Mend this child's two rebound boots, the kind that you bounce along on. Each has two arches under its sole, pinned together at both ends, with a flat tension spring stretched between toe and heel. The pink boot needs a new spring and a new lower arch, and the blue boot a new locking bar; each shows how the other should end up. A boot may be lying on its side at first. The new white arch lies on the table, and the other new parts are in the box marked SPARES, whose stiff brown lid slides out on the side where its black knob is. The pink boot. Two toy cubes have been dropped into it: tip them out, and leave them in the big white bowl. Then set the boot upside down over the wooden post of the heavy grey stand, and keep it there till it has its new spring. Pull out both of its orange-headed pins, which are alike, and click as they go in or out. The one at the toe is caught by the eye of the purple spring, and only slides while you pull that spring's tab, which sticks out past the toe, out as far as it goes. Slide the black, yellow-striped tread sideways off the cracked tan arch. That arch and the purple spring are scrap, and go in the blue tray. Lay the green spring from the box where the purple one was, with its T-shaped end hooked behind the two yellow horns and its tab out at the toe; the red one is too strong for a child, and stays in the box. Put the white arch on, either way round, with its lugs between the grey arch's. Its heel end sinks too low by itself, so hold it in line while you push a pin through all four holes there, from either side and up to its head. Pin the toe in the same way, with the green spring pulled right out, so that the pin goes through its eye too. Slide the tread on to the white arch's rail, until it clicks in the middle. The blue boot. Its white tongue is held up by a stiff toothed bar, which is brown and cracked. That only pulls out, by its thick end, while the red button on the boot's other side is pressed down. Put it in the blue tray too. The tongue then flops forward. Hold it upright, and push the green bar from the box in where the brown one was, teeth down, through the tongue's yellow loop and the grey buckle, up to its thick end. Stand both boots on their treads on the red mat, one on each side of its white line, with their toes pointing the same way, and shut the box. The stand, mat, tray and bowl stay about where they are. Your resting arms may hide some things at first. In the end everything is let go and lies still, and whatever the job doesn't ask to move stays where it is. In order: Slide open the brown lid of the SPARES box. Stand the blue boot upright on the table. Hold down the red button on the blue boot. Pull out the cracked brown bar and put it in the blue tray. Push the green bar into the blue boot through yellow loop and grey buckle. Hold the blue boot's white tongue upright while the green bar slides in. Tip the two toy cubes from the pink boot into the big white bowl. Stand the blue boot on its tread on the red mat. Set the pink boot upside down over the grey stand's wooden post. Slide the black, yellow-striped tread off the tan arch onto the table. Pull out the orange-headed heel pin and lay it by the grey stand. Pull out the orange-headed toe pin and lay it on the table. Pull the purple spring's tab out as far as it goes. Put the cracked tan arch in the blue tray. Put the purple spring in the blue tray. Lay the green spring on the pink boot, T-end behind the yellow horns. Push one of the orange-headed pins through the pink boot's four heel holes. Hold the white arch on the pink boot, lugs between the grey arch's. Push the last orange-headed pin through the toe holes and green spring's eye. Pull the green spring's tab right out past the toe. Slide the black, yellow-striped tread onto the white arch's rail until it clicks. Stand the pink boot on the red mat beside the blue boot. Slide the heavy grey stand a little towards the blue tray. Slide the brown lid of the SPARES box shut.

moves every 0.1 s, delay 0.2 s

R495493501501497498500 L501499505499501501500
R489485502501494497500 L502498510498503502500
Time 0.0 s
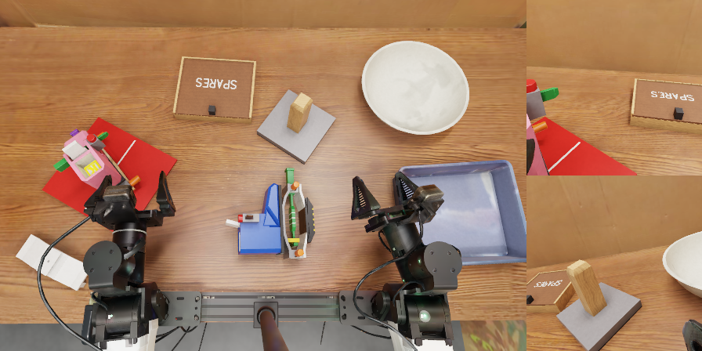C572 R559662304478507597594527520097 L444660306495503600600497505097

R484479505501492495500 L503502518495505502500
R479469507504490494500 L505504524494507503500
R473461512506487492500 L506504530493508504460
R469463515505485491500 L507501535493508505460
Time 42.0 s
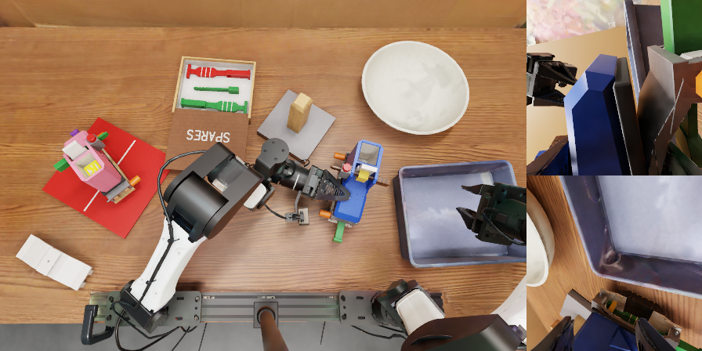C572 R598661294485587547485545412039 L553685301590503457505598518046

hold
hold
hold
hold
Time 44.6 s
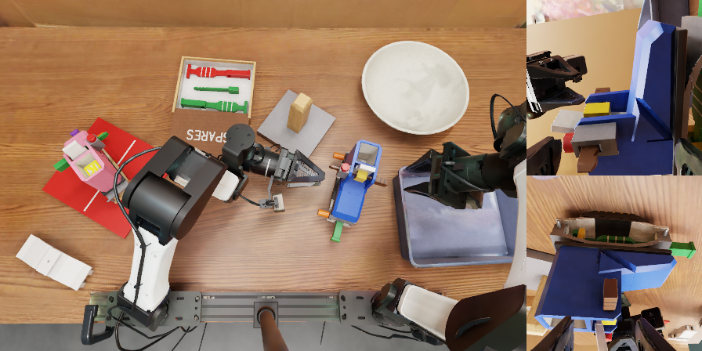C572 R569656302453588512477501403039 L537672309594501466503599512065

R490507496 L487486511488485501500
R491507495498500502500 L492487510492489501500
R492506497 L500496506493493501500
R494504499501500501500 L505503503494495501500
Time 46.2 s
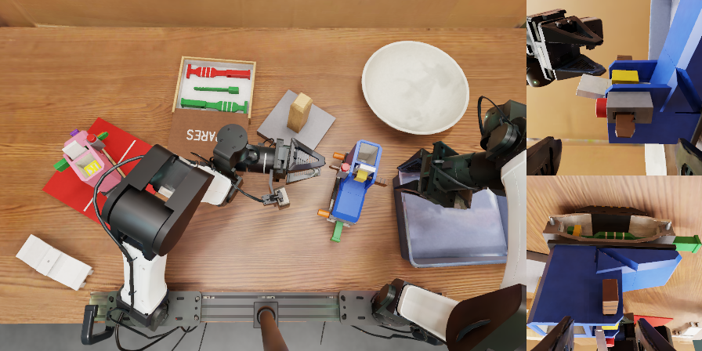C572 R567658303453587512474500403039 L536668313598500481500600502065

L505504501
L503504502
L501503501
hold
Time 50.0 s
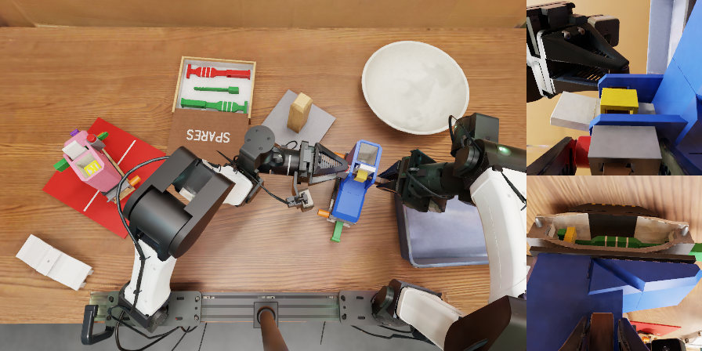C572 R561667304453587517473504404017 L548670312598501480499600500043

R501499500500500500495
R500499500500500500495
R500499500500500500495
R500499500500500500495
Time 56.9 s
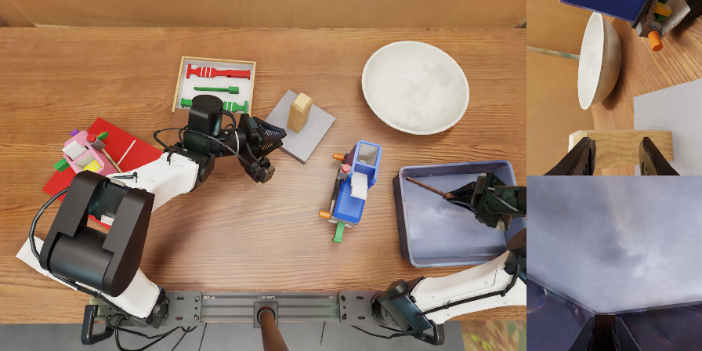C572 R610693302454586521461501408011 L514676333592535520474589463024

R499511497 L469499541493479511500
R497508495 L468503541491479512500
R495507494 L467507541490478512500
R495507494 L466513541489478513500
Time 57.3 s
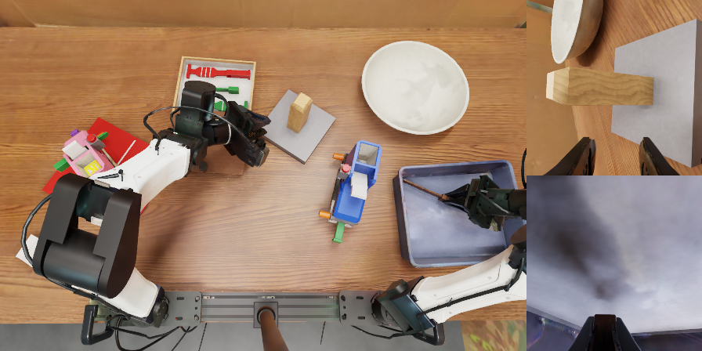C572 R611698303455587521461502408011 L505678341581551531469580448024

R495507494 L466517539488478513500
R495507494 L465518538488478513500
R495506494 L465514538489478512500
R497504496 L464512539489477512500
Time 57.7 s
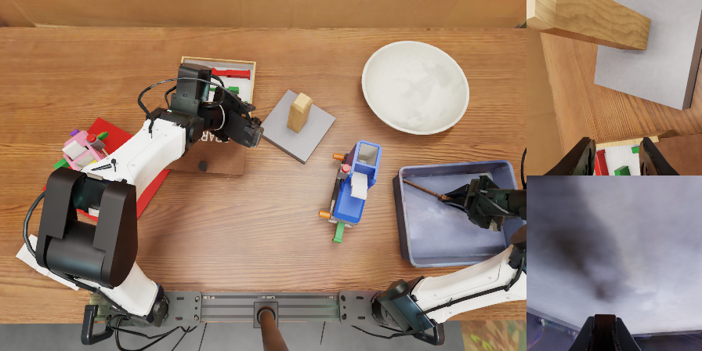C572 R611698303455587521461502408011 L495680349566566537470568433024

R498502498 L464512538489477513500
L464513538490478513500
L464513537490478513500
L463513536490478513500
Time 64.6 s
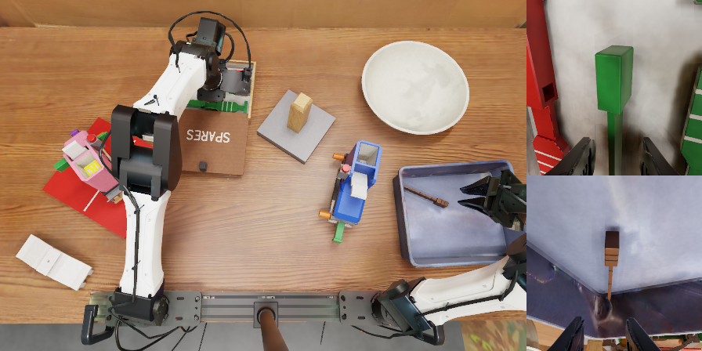C572 R612683301454586521461501408027 L473703378511595530495531405024

L500500500500500500494
hold
hold
hold
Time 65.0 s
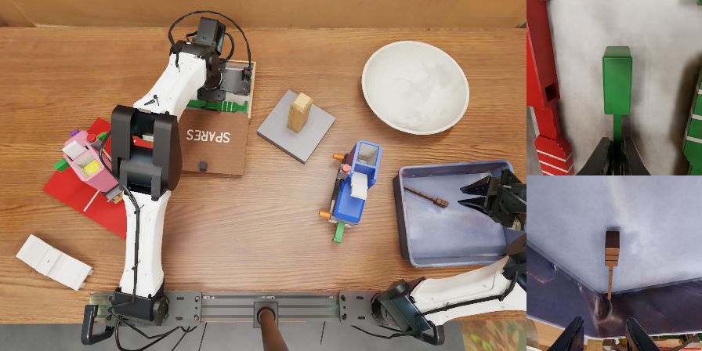C572 R612683301454586521461501408027 L473703378511595530496531405003

L500483501503500499498
L501466503506500499498
L500459501505500499498
L500452499505500499498
L499455498504500499498
L500461499504500499498
L500470497502500499498
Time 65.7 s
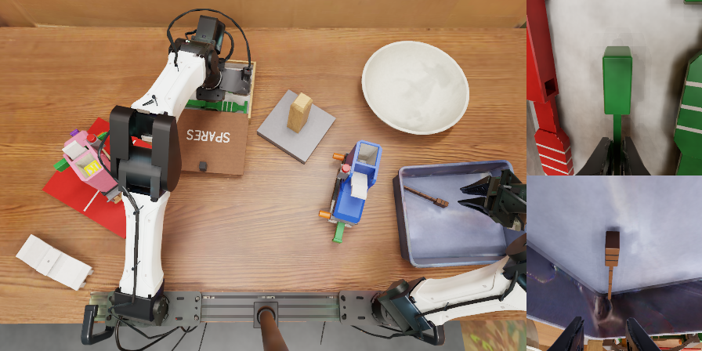C572 R612683301454586521461501408027 L472701377511595529495530405003

L499476495501500500498
L500475498
L500474500503500499498
L500474501504500499498
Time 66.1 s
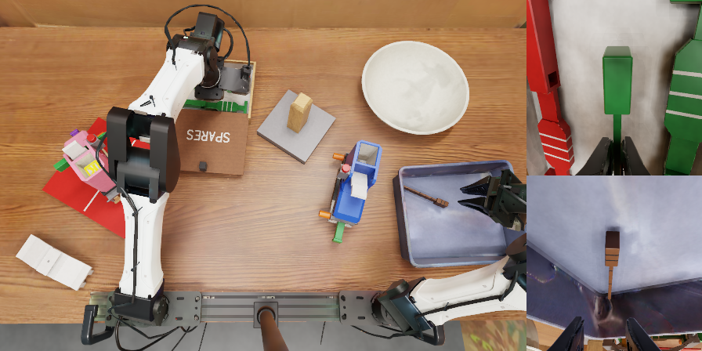C572 R612683301454586521461501408027 L472699375511596527495528404003

L501474502504500499498
L501475502504500499498
L501475502504500499498
L500476502504500499498
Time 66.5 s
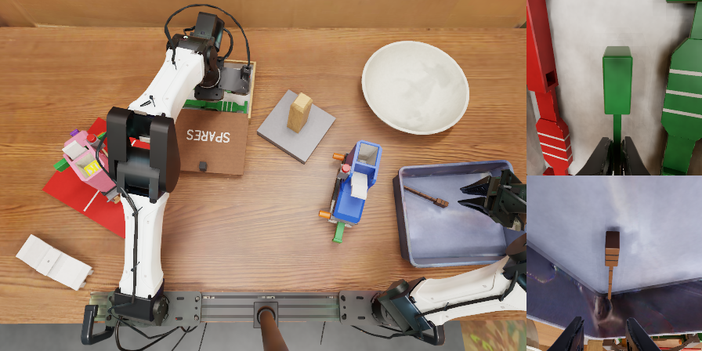C572 R612683301454586521461501408027 L472699375510596527495527404003

L500481502504500499498
L501490501
hold
L500506499
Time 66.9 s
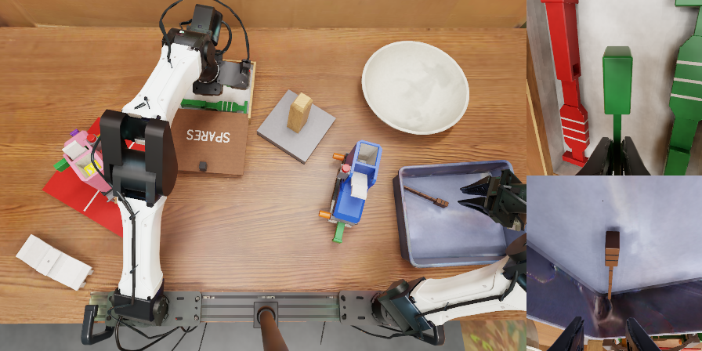C572 R612683301454586521461501408027 L472691376512594531496532405003

L499507498
L500507499
L500507498
L500506498
L499507498
L500506498
L500506498
L500506498
L499506498
L499505498
L500504499
L500503500
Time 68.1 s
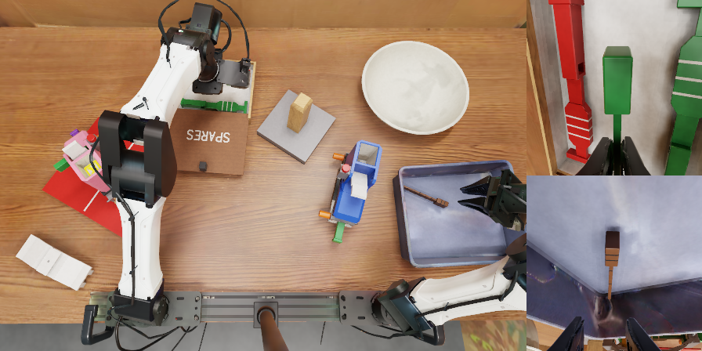C572 R612683301454586521461501408027 L472691376512594531496532405003

L500502500
L500502500
R489497501504496501500 L505505491496501497498
R478494503509492503500 L510507483493502493498
R472488502514487502500 L515504476491502490498
R468482501519484501500 L517496472491502488498
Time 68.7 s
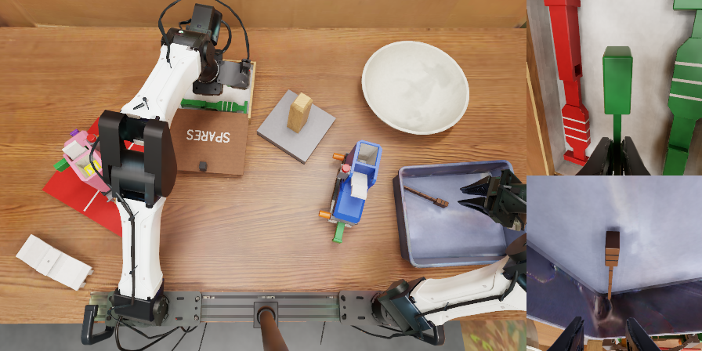C572 R612683301454586521462502408027 L473692375513595530495531405003

R468477502522482499511 L520484470492501486498
R466477502523481499511 L521473469493501484498
R465479501524481499505 L523464469494501483498
R465480500524481499500 L523464468494501483498
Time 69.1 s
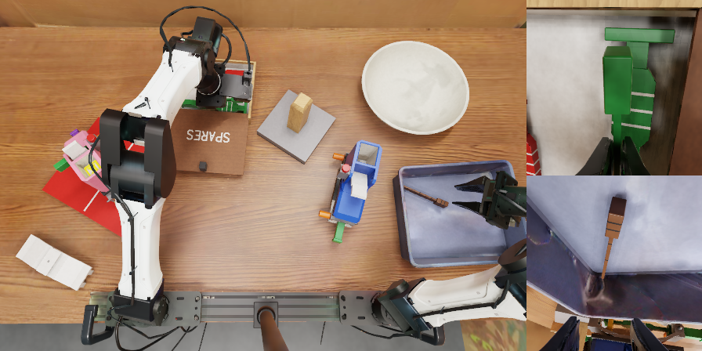C572 R606678300452583528474516405035 L476697365523596517497518402003

R465480500524481499500 L523467467493501483498
R465480500525481499500 L523469466493501482498
R465481500525481498500 L523469465493501482498
R465481500525481498500 L523468464492502482498
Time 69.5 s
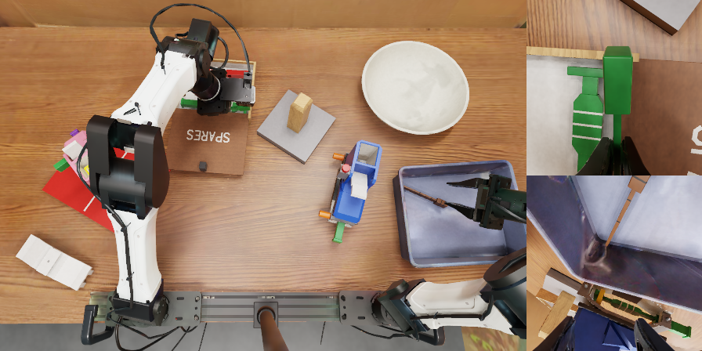C572 R598672298448577537492539408038 L483690354539592506499508400003

R465481500525481498500 L523467465492502482498
R466481500525481499500 L524468466493501482498
R466482500525481499500 L524469465493501482498
R466483500526481498500 L524469464492501482498
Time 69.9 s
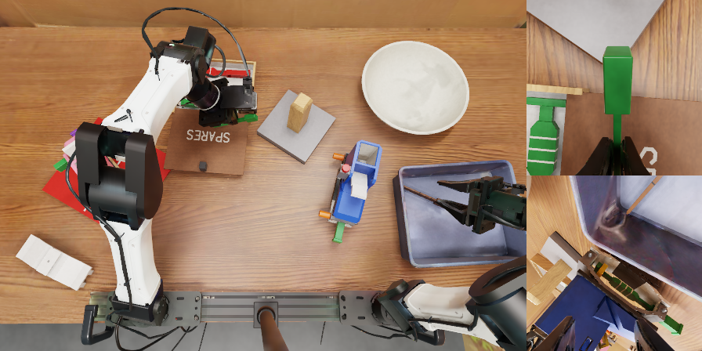C572 R591668297445572542507555417038 L487686344551586497499498400003

R466483499526481498500 L525468464492502482498
R467482499526482498500 L525468463492502482498
R467483499526482498500 L525468463492502481498
R467483499526482498500 L524468463491502481498
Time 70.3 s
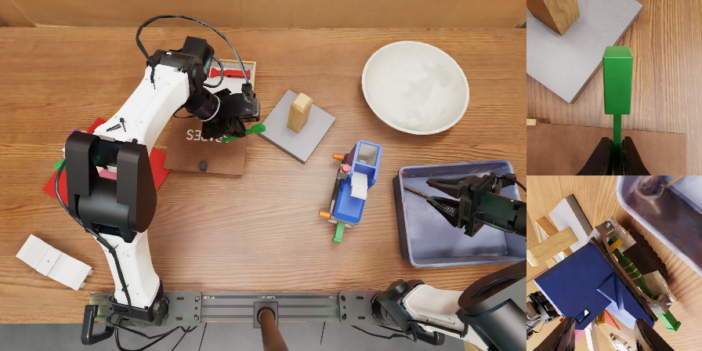C572 R584664296439564546522570432038 L493681333563577489497487401003

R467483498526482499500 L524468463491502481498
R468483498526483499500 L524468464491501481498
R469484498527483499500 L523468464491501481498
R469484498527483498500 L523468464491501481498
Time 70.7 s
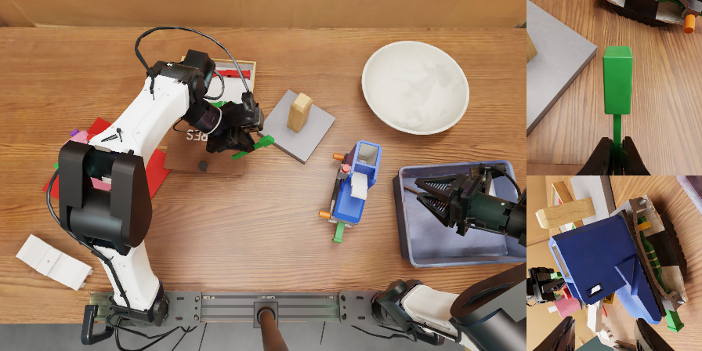C572 R577660295432556547534581453038 L499676322574564480494477403003

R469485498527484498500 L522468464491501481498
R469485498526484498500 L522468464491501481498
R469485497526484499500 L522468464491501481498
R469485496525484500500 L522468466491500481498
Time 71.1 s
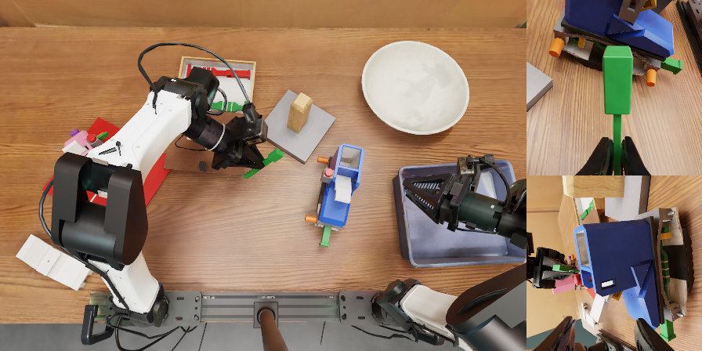C572 R570657294426549546543587478038 L504670310582549472489466407003

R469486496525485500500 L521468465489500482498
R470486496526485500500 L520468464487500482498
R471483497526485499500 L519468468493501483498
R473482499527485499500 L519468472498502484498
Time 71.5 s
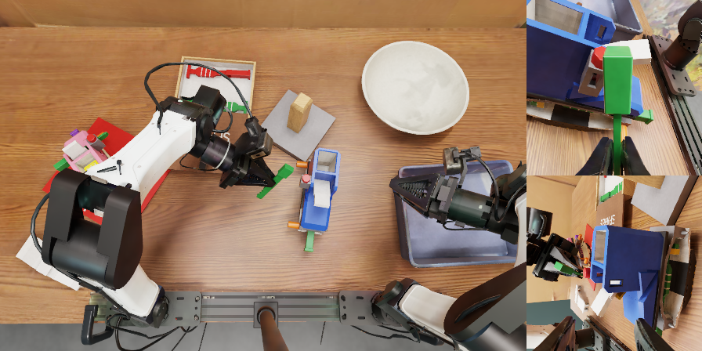C572 R562654294418541541547588507038 L511664298589531467482457412003

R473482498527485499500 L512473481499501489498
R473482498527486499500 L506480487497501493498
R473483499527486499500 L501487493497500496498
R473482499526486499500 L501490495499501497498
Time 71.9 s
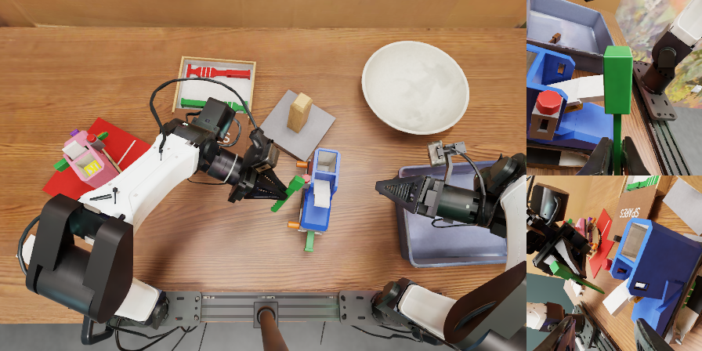C572 R556652293413536535546583530038 L515659292592521466476459412003

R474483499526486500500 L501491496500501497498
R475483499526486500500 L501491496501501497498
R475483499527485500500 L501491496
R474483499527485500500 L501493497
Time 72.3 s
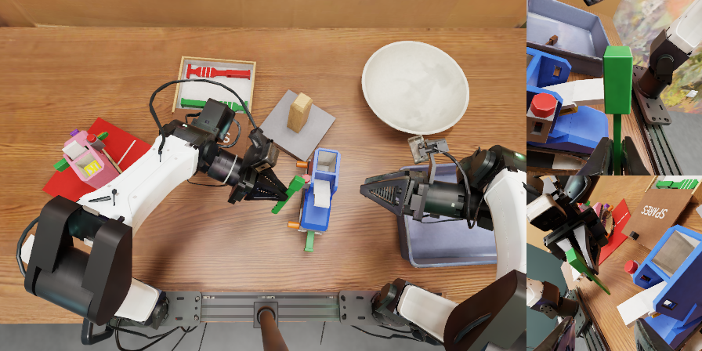C572 R549650292409532526541574553038 L515658291592519466476457413003

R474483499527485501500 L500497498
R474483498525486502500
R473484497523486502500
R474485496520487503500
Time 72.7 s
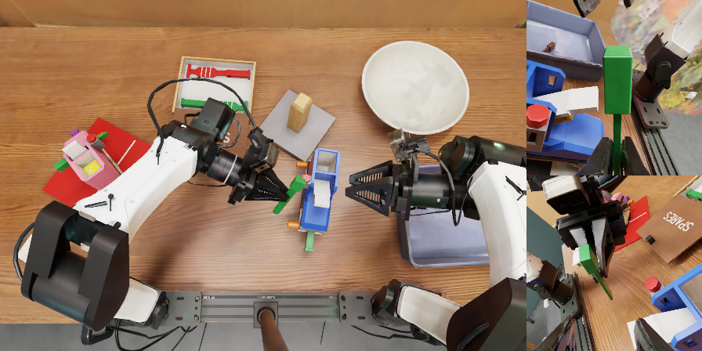C572 R542648293406530516532559574038 L515656291592518465475459412003

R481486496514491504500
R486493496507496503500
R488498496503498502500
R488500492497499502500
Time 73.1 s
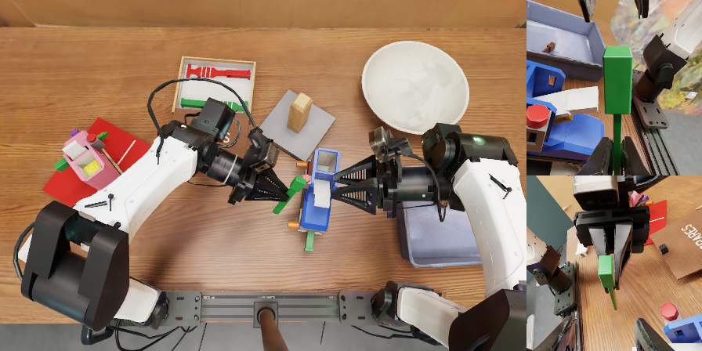C572 R536647293405529508522546586038 L515656291592518465475459412003

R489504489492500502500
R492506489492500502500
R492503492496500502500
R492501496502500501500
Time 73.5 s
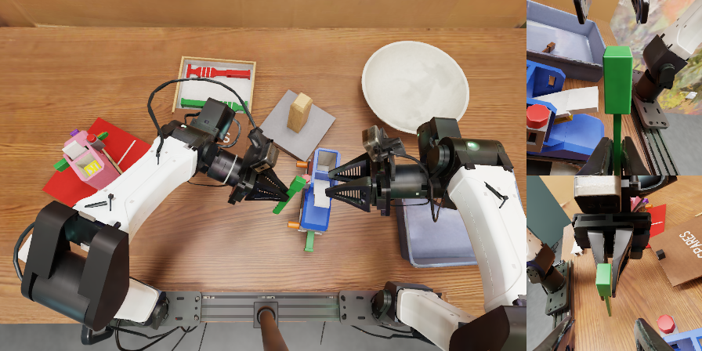C572 R533647294405530508521543588038 L515656291592518465475459412003

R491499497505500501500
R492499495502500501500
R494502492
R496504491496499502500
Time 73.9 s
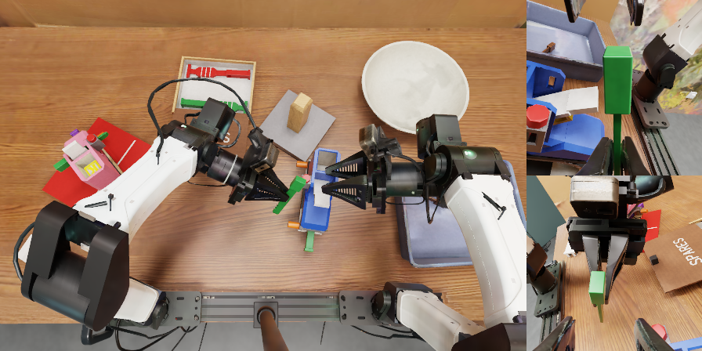C572 R532647296405530511522535591038 L515656291592518465475459412003

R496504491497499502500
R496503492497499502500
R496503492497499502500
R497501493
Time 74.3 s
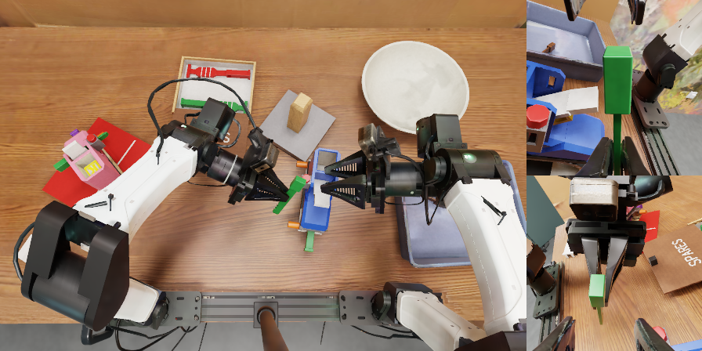C572 R532647296405530512523536590038 L515656291592518465475459412003

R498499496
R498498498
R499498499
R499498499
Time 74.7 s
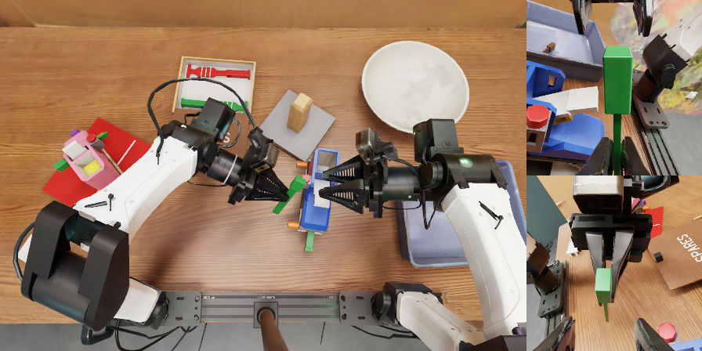C572 R531648294405530511522538590038 L515656291592518465475459412003

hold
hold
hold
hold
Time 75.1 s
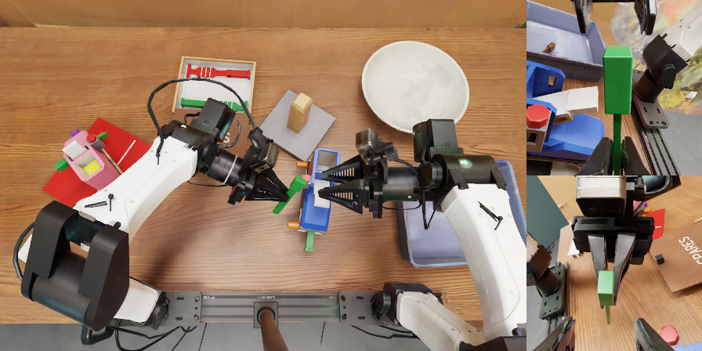C572 R531648294405529510522539590038 L515656291592518465475459412003

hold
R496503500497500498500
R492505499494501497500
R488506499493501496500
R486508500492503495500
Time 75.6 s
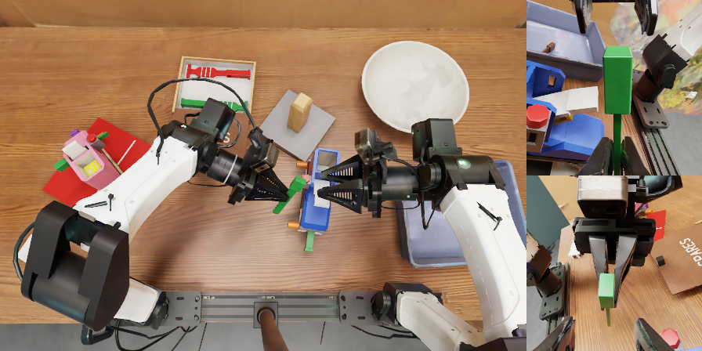C572 R530648294405529510521538590038 L515656291592518465475459412003

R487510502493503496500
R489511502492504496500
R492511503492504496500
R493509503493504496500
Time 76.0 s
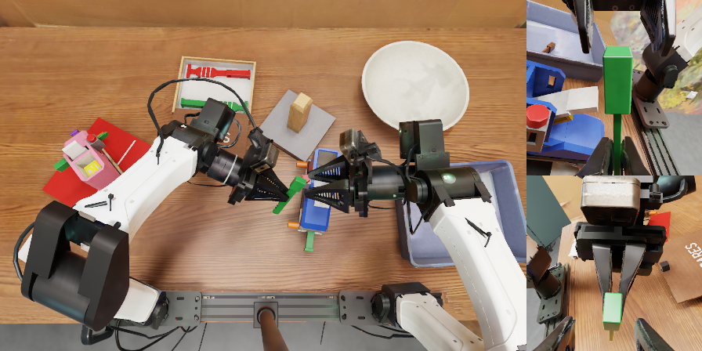C572 R524648294405529509519537591038 L515656291592518465475459412003

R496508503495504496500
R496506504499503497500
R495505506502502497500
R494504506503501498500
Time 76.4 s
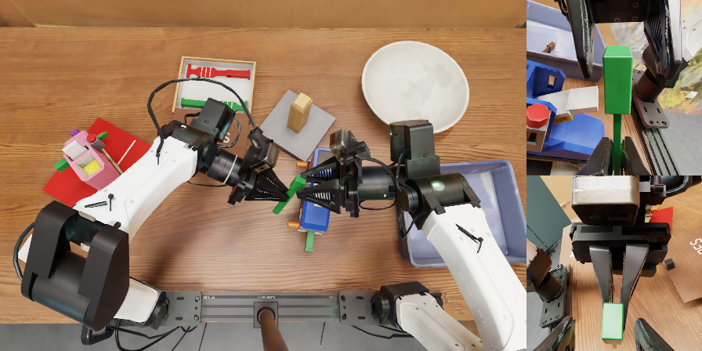C572 R521649294405530508520540589038 L515656291592518465475459412003

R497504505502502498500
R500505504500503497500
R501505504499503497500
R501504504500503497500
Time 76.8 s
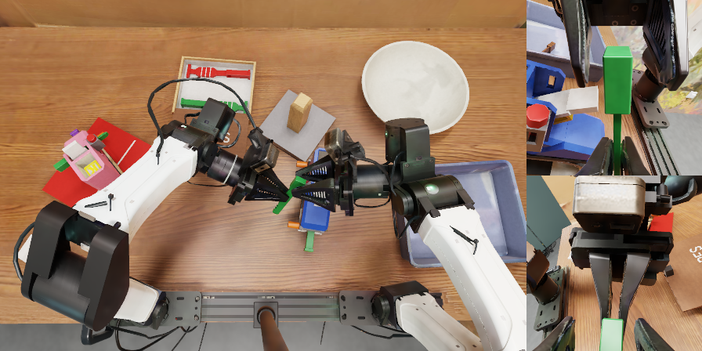C572 R519649295405529508519537591038 L515656291592518465475459412003

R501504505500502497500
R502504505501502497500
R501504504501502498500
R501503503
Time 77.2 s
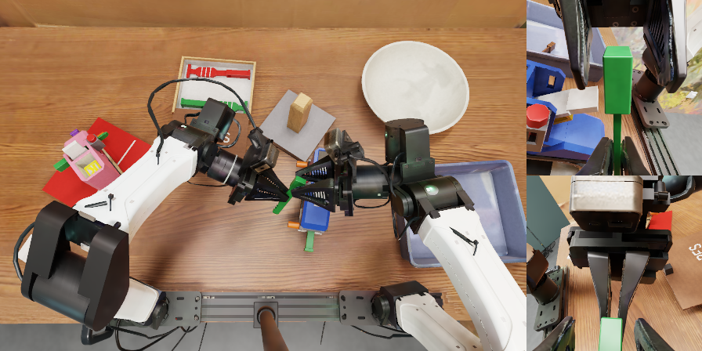C572 R519650295405530509520537591038 L515656291592518465475459412003

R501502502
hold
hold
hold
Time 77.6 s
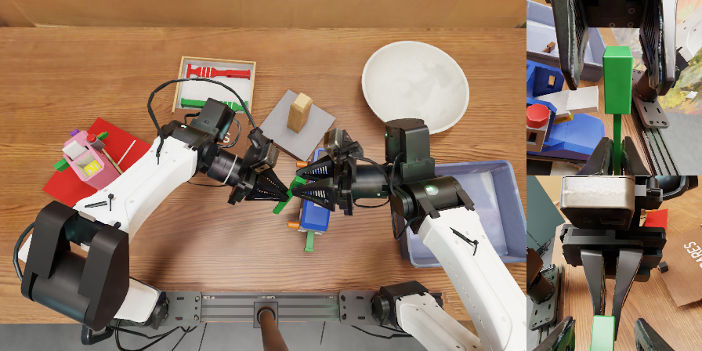C572 R520650296406531510522536591038 L515656291592518465475459412003

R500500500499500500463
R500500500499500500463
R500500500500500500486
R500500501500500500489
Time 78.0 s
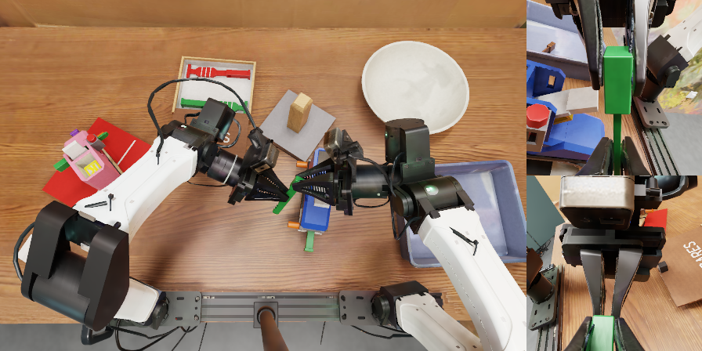C572 R520650296406531510522536591013 L515656291592518465475459412003

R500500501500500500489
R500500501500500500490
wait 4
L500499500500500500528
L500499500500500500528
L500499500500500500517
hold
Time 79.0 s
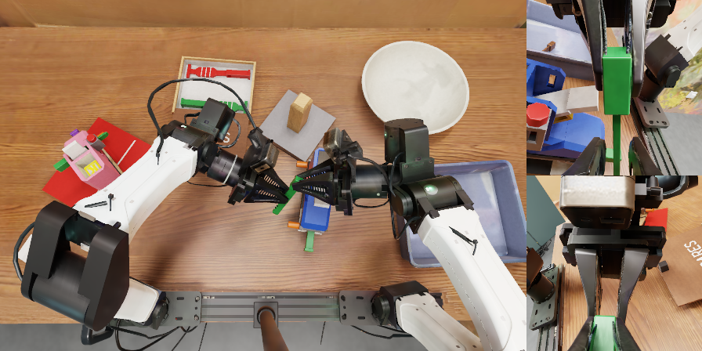C572 R520651296406532510522537590012 L515656291592518465475459412021

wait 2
L495495508506500497500
L489492516512500495500
L482492520514500496500
L477494522513500498500
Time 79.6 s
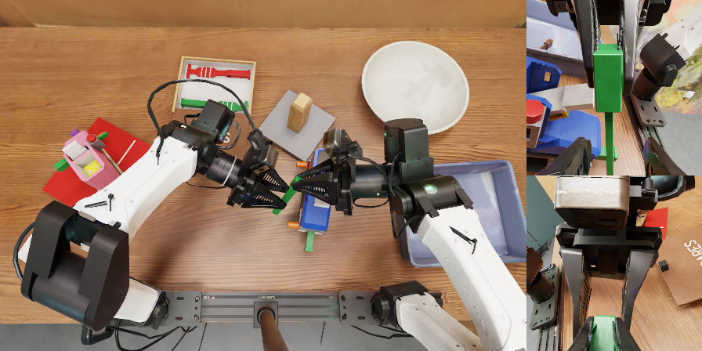C572 R520651296406532510522537590012 L514656290592518464475458413030

R506489504497505500490 L477493516513500500500
R513480509494509501490 L479491512515499501500
R517477509489513501490 L491497503517499502500
R518477507487515502490 L502504494517499503500
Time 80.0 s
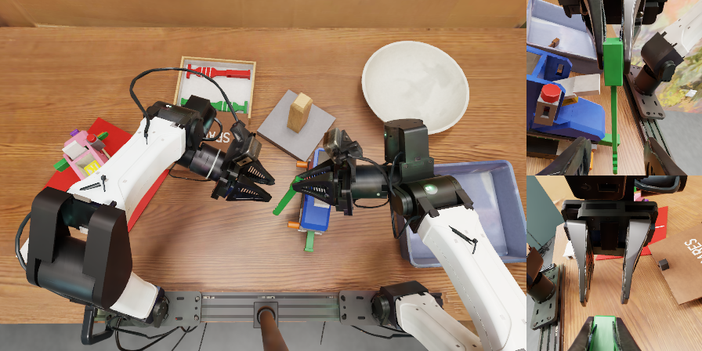C572 R520651296406532511523539589012 L507654293592519466476460412030

R518483503483515502490 L507505489519497503500
R518487502481516502490 L507506489516496504500
R518489503480516501490 L506506492515494504500
R519490503481516501490 L506507495516494504500
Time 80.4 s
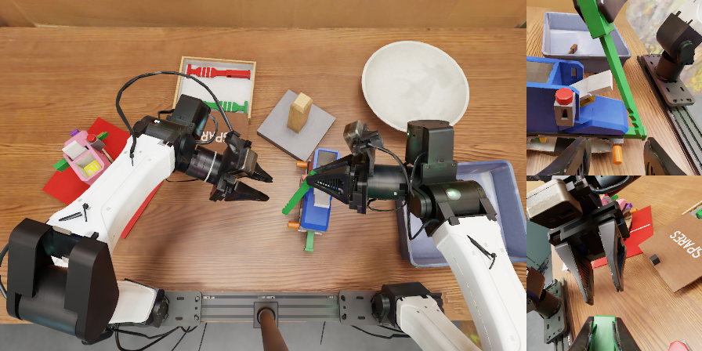C572 R526646296408533520535552578012 L507656293593525474477486404030

R519491504481516501490 L506508495516493503500
R519492503482516501490 L506508496516493503500
R519493503482516501490 L505508496516493503500
R520493503482516501490 L506508497517492503500
